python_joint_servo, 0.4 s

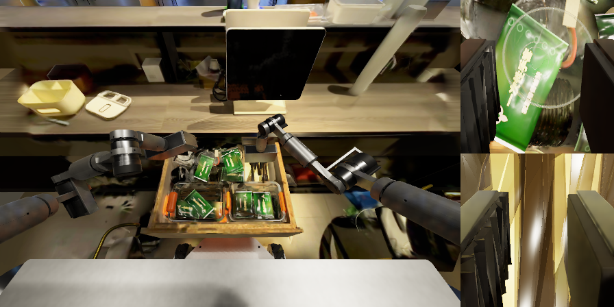R joints 159 -93 -100 -40 13 91 32, 567 -148 -145, 1 -8 -100, 0 -100 8, 20. L joints 39 80 -44 -117 -18 102 -96, 526 162 63, 46 -23 -86, 17 -92 34, 30. Base. Head 0 57. Camera 174 -1 585, 54 0 -84, 0 -100 0
right.servo_j([2.770, -1.621, -1.752, -0.693, 0.235, 1.596, 0.560])
right.gripper.move(0.020)
left.servo_j([0.672, 1.393, -0.769, -2.037, -0.312, 1.781, -1.680])
left.gripper.move(0.030)
base.move(0.000, 0.000, 0.000)
head.move(-0.001, 0.998)

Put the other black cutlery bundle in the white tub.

right.servo_j([2.768, -1.625, -1.749, -0.649, 0.236, 1.560, 0.550])
right.gripper.move(0.008)
left.gripper.move(0.028)
base.move(0.000, 0.000, -0.002)
